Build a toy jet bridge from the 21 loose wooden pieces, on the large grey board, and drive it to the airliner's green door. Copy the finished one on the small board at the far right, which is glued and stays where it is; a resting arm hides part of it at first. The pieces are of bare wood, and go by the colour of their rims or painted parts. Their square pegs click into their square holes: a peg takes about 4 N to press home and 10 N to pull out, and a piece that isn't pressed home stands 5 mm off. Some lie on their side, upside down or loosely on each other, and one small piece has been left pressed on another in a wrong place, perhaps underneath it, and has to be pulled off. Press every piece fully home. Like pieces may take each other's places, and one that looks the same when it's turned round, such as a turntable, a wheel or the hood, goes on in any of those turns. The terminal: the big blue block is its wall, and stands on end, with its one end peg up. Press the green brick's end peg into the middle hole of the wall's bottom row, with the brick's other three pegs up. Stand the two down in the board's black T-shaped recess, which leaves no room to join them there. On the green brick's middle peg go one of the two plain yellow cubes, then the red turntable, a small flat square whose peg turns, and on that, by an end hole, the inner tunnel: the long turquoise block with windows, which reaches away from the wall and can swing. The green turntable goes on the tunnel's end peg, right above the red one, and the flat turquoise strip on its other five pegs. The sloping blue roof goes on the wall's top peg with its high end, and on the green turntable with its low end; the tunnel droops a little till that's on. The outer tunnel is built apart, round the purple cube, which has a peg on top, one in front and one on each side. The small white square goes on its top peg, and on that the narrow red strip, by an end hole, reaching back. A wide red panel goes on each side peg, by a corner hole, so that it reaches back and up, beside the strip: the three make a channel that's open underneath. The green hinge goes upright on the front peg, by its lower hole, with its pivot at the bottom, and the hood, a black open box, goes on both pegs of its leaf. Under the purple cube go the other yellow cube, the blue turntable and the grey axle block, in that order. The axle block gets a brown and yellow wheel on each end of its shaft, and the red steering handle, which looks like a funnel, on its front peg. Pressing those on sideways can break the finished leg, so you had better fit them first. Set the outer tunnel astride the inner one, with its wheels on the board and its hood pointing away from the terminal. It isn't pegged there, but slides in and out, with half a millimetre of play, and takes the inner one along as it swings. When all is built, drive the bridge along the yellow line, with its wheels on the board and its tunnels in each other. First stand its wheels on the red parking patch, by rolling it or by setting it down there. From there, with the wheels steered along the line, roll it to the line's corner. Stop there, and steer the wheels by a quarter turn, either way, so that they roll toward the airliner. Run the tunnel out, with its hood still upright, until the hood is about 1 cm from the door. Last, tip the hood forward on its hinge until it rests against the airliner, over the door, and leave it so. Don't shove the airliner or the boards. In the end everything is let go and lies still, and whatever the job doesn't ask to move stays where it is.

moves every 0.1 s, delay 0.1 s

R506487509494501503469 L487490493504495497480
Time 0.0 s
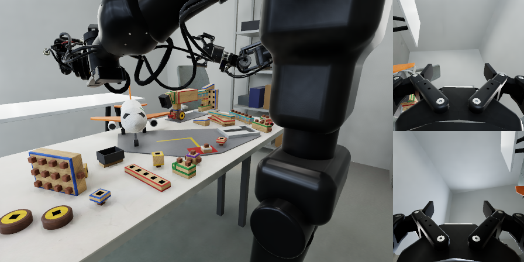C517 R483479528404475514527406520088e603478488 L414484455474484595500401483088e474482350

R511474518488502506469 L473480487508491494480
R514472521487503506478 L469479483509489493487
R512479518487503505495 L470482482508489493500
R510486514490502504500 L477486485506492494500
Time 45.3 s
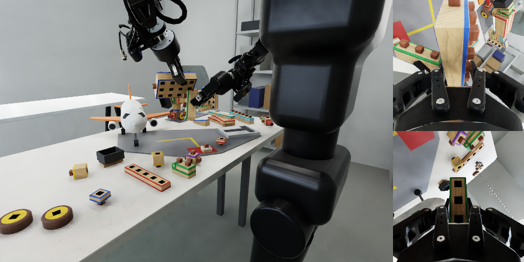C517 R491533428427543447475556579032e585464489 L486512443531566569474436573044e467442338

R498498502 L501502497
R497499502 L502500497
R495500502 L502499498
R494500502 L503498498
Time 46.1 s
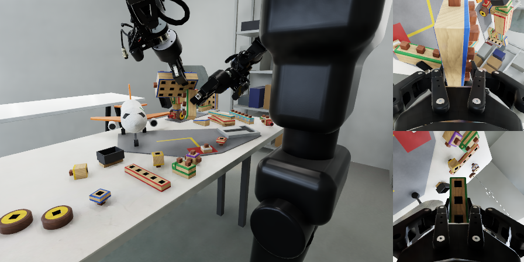C517 R491532427433544440474561574032e584463489 L487512442529565570480432571044e467442337

R501499502497497495490 L504502497504504504490
R501498502497497495490 L503502497504504504490
R500498502499499497490 L501502497502503502490
R500498502 L500503498
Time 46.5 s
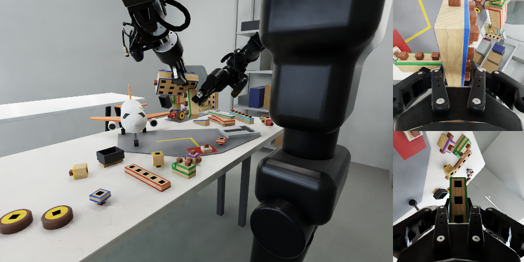C517 R493532427439545435475566571032e583461489 L488511442529563572488427568044e467443336

R500499502 L500503499
R499500502 L499502499
L499502499
L499502499
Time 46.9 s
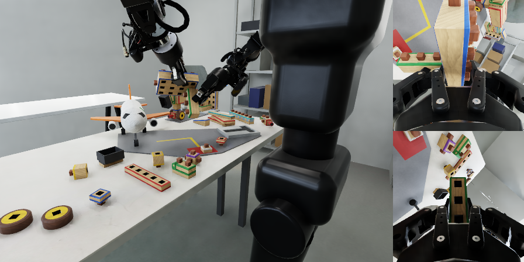C517 R493531427438546436475566571032e583461489 L487512442529563572488427568044e467443336

L499502499
L499502499
L500502499
hold
R499499502 L501503498499499500490
R497498502 L501504497
R496496504501500502490 L502506496497501499490
R494494507502501503490 L502508494496502498490
R495494507502501503490 L502508495496501499490
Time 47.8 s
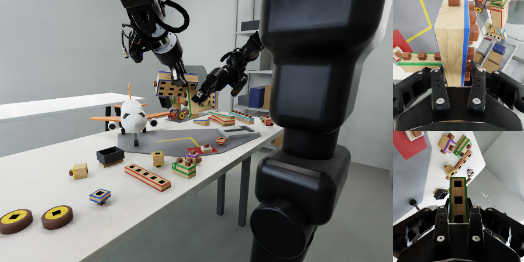C517 R493531428438546436474565572032e583461489 L487513441530564571487429569044e467443336

R496495505500502503490 L503506495498500499490
R495495504498502503490 L503506495500500499490
R496495503498502500490 L504506494500500501490
R496495503498502498490 L504506494500500503490
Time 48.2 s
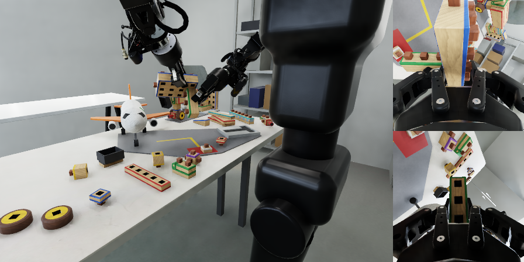C517 R493531428438545436475566571032e583461489 L487513441529563572487428568044e467443336

R496495504500501499490 L504505495498501502490
R496495504502500500490 L504505496496502501490
R495495505502501502490 L503505496496502499490
R495495504500501504490e505505501 L503506496498501498490
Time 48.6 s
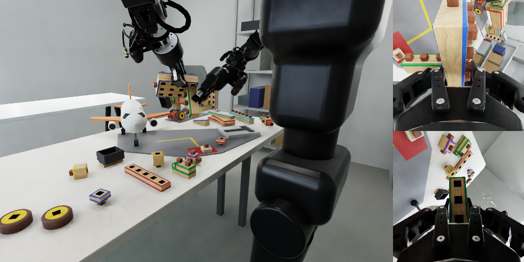C517 R493531428439547436476566571032e583461489 L487513441528564572488428568044e467443335

R496496504500501503490e505506501 L503506495
R495495504 L503506496
R495494504 L503505496
R496494504 L504505496
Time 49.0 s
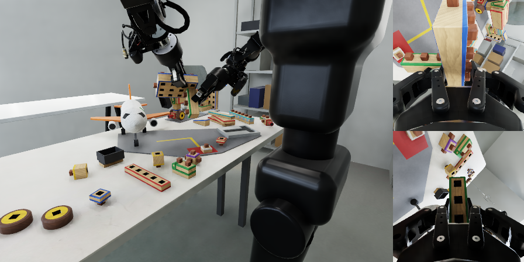C517 R493531428438546436475565571032e584462489 L487513441528563572487428568044e467443336

R496495504 L504505496
R495495504 L503505496
R495495504 L503505496
R495495504 L503505496
R496495504 L504505496
R496495504 L504505496
R495495504 L503505496
R495495504 L503505496
R496495504 L504505496
R497496502 L503503497
R499498500499500501490 L502500499500501500490
R500499499 L502498500
R501500498500500500490 L501495502501501500490
R502501497500499499490 L500494503
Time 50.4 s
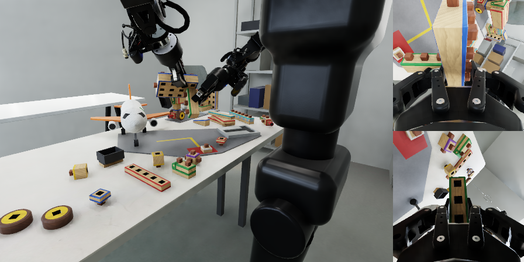C517 R493531428438546436475566571032e584462489 L487513441529564572488428569044e467443336

R502500498 L500495503
R502501498 L501495503
R502501498 L501496502
R502501498 L501496502
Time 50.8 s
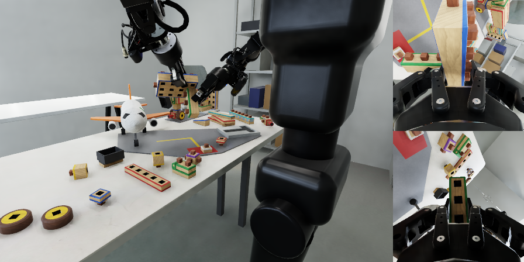C517 R493531428438546436475566571032e584462489 L487512441529564571488428569044e467443336

R502501498 L501496502
R502501498 L501496502
R502501498 L501496502
R502501498 L501497502
R502501499 L500497502
R502501499 L500497502
R501501499 L500497502
R501501499 L500498502
R502501499 L500498501
R502501498
R502501498
R500501499 L500500500
R499501500500501500490 L500502500
L500502499500500500519
L501502498499499500519
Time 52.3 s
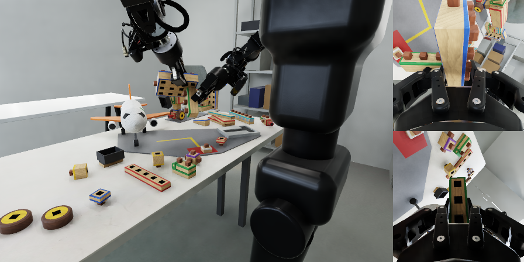C517 R493531428438546436475566571032e584462489 L488511442529562573488427567052e467443336

L501503498499500500517
L499507495
L498508495
L498509495497499500500
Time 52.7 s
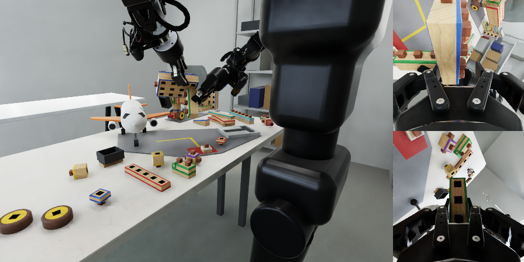C517 R493532428438546436476566571032e584462489 L488510443530562573488427567062e467442335

L499507496
R501499502502505500490 L496497486
R502500503504509500490 L494488479
R503499503503509500490 L491486482
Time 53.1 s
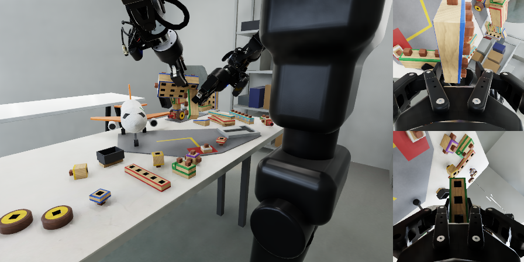C517 R493533428435549442481563575032e585462490 L487509438529563572488428568062e468441333

R503498504503511499490 L491491489501498506500
R504498506504514498490 L490495494502496511500
R507497505503514498490 L492500502504496513500
R508497505503513497490 L495504507504496513500
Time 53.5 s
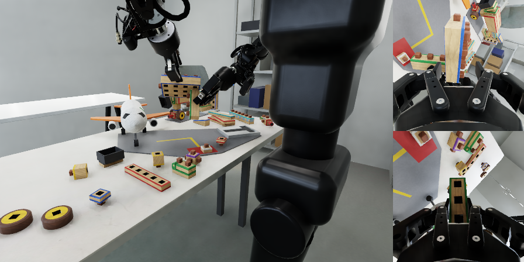C517 R495534431427554457497559580032e589461491 L482506436517563576495424565062e469439328

R505497504502508498490 L500505505502498508500
R500496501 L504505504501500504500
R498496502 L501506505501499503500
R498497503 L502506506501499502500
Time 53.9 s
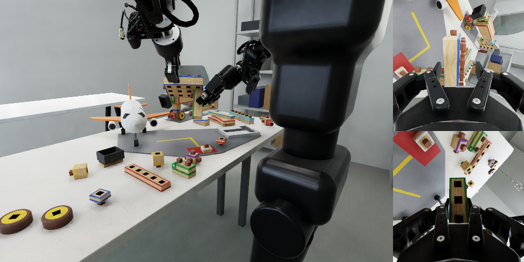C517 R497534431426556463503558581032e590461491 L481507439509562578500422562062e468440329

R497497503 L502506506501499502500
R497497503 L501506506501500503500
R498497502 L501506505501500503500
L500504503
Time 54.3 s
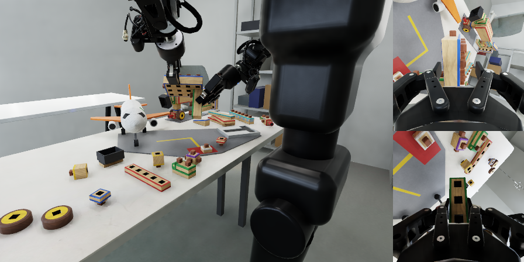C517 R496533432426556463503558581032e590461491 L481508441506560580503420560062e468441332

L501503501
L500502500
L500502500
L500502499
L500502499
hold
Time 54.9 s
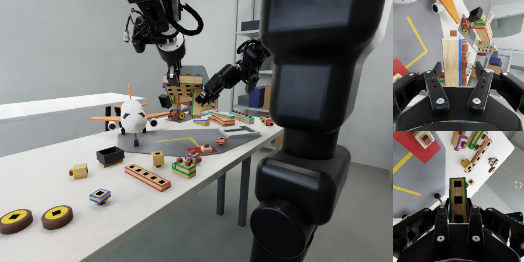C517 R496533432425556463503558581032e590461491 L481509442506560580503420560062e467442334

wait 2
L501506507
L501510512
L502509512
L501507510
